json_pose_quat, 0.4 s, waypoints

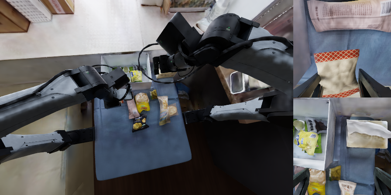R 277 -149 213, 41 8 -91, 5 -100 -6, 97. L 169 125 105, -3 4 -100, -100 -9 3, 52. Camera 67 -6 569, 20 -9 -98, -16 -99 6
{"right": {"position": [0.277, -0.149, 0.213], "rotation": [0.035, -0.977, -0.018, -0.209], "gripper": 0.097}, "left": {"position": [0.169, 0.125, 0.105], "rotation": [0.004, -0.738, 0.674, 0.024], "gripper": 0.052}}

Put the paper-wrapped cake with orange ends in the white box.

{"right": {"gripper": 0.098}, "left": {"position": [0.173, 0.126, 0.132], "rotation": [0.003, -0.736, 0.677, 0.003], "gripper": 0.051}}
